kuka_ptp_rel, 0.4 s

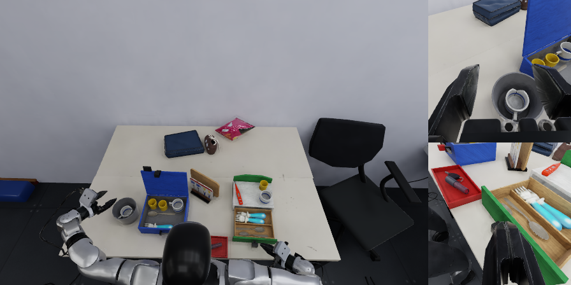R joints 15 -87 52 18 82 -76 55, 137 -260 82, 59 74 -33, 80 -59 12, 0. L joints -30 86 -19 57 -69 -3 -77, 305 373 181, 78 -50 -37, -54 -84 0, 57. Camera -116 -47 1008, 66 -2 -75, -1 -100 1

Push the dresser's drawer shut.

R: PTP_REL {A1 -4.03, A2 7.76, A3 -4.28, A4 3.23, A5 -3.63, A6 13.87, A7 -6.73}
L: GRIP(56.5)
